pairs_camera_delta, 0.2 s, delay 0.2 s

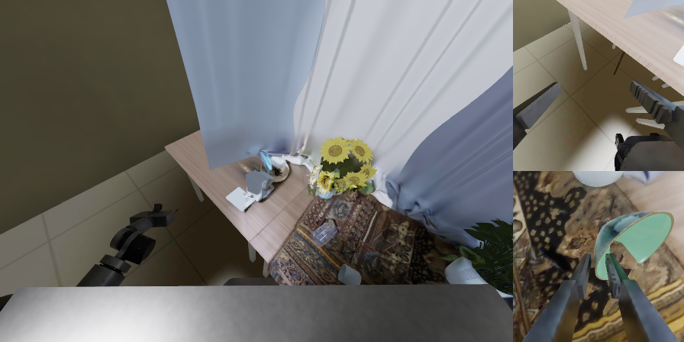R 690 508 659, 49 31 82, 44 72 -54, 17. L -428 190 838, -1 -8 100, 100 -3 0, 78. Base. Camera 870, 0 -66 -75

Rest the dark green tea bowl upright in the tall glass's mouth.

R: position x=-5 y=-8 z=-4 rotation rx=+0.5 ry=-0.4 rz=+0.5 grip=-17 | L: rotation rx=+0.0 ry=+0.0 rz=+0.1 grip=-1
